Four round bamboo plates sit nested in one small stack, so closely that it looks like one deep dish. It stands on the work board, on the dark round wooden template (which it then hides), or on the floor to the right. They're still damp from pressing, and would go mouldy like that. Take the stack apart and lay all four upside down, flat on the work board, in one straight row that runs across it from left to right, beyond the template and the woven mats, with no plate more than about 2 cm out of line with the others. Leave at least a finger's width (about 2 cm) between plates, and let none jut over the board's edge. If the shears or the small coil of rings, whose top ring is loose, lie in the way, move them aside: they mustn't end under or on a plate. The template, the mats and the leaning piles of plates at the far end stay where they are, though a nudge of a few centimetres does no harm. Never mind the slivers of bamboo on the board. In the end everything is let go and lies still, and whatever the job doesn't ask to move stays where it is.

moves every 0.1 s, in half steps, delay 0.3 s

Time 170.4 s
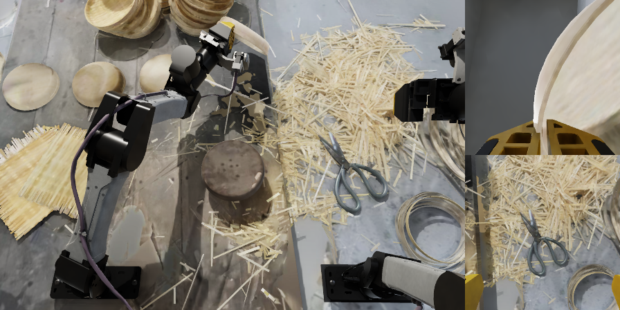C566 R583623326498587549600501501094 L496657411559482579510598515002

L490550508
L490542508
L490540508
L490542506
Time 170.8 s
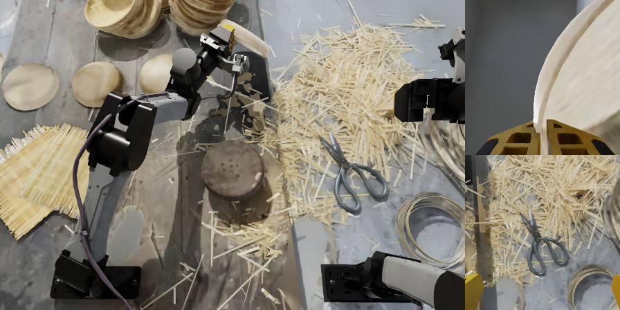C566 R583623326498587549600501501094 L496660411559483579509599514002

L490540506
L490526504
L492508504
L494502502
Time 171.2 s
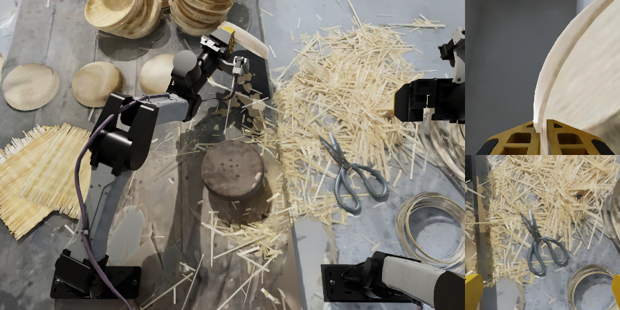C566 R583623326498587549600501501094 L496664412559484579508599514002

hold
hold
hold
L500502500500500500514
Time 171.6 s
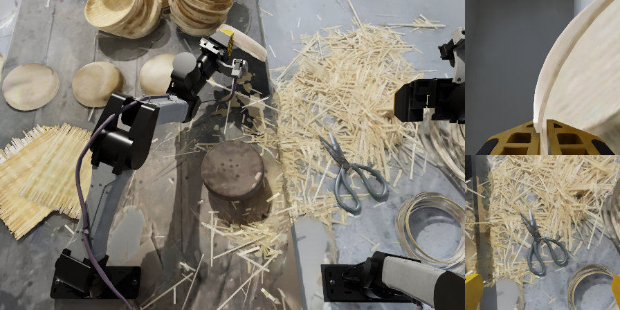C566 R583623326498587549600501501094 L495665412559484579508599514003

L500504500500500500510
L500504500500500500506
hold
hold
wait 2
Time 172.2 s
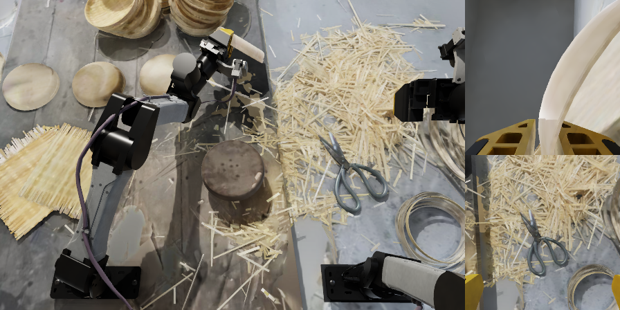C566 R583623326498587549600501501094 L495665412559484579508599514012

L499510486
L497522470498500502500
L490544456488498505500
L486552449482498509500
L484530451482496509510
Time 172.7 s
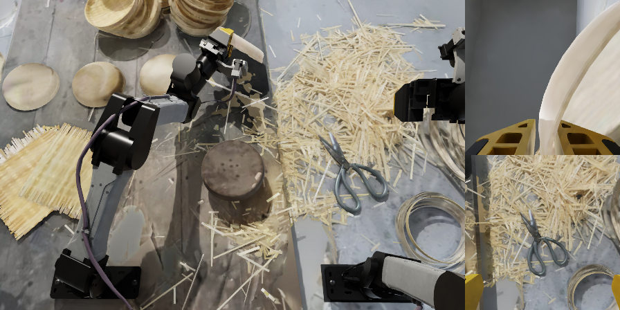C566 R583623326498587549600501501094 L494665411558481579509598517012

L486508453482494511509
L490510458475492515516
L492500466471492517512
L499476476479492515513
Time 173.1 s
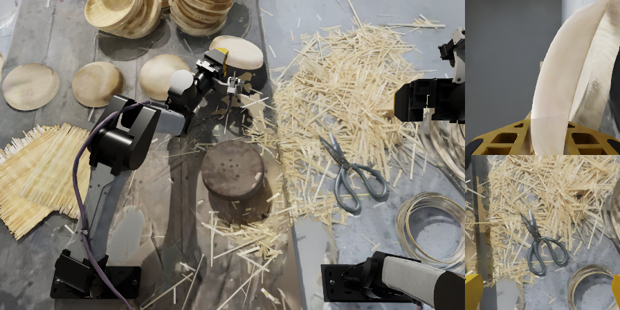C566 R583623326498587549600501501094 L489681403556499583500600500024

L507460482484494511508
L509462486486494509511
L507470486484496509508
L509470488484496511512
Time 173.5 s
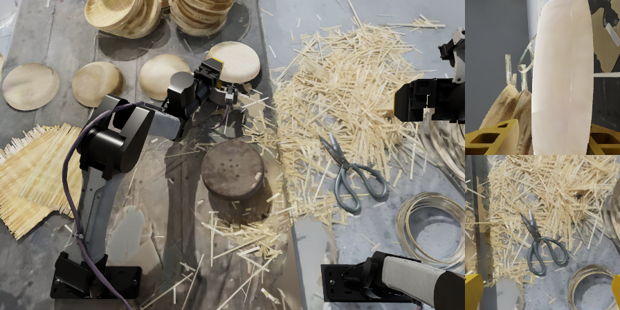C566 R583623326498587549600501501094 L487686401551520584491598483042

L512462491486496509508
L514468495486496509512
L514474497484496509509
L514486497475494515521
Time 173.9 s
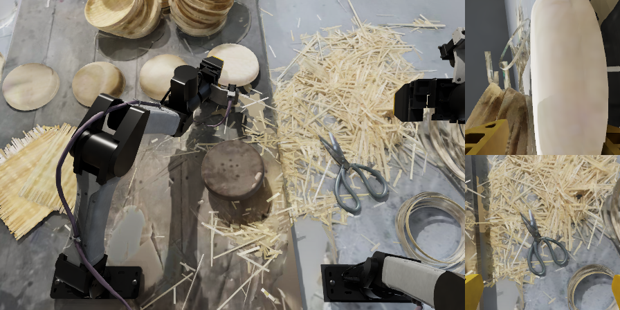C566 R583623326498587549600501501094 L486688400546533582484594471057

L512500497467492518517
L507504484465494520508
L501510470465496518500
L496506460463498518500
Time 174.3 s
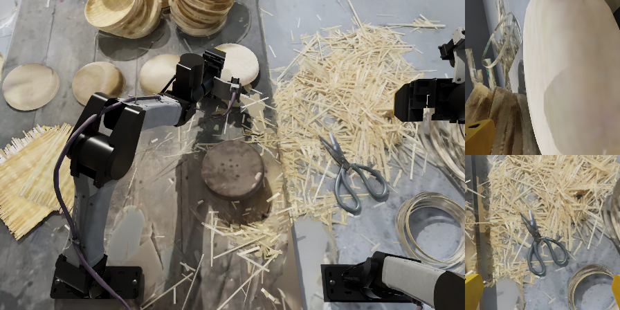C566 R583623326498587549600501501094 L487688402539550577477587456079

L494502454463500516500
L496484458465500516500
L500466462465500516500
L507434476469500513500
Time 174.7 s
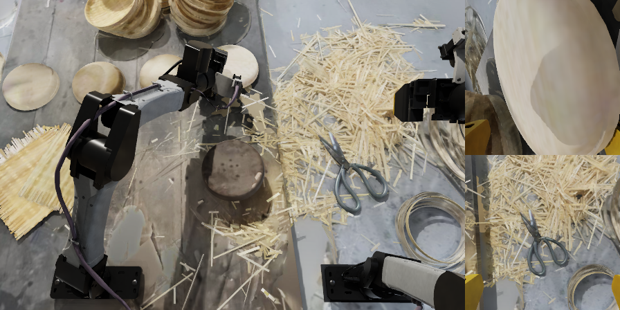C566 R583623326498587549600501501094 L485691398531568566469573439079

L518406495474502511500
L522430503486502505500
L522466503
L516500493
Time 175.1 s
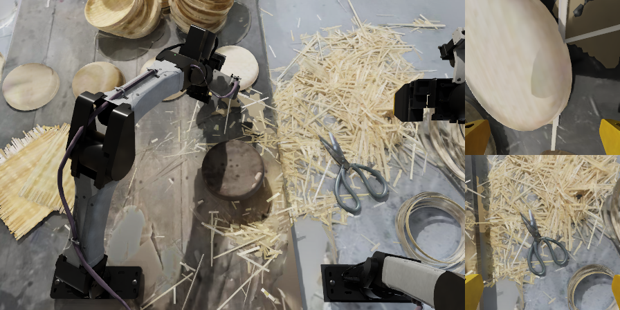C566 R583623326498587549600501501094 L482682393521586547462551423079

L513510485
L513504487
L515496487
L514494491
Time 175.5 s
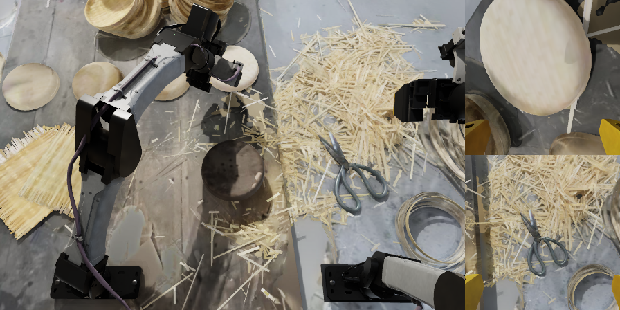C566 R583623326498587549600501501094 L483681394521586547462551423079

L510496494
L504496498
L500496500
hold
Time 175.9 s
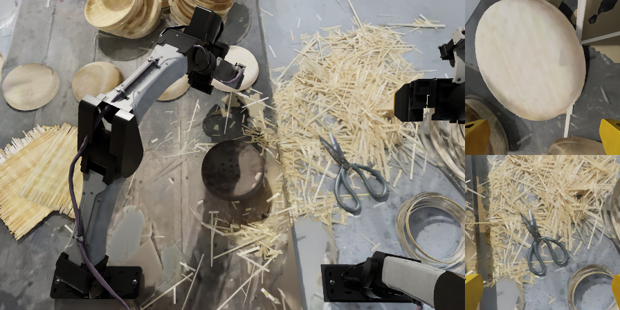C566 R583623326498587549600501501094 L484681393521586546461550423079

hold
hold
L490484490498486492500
L479466483495472486500
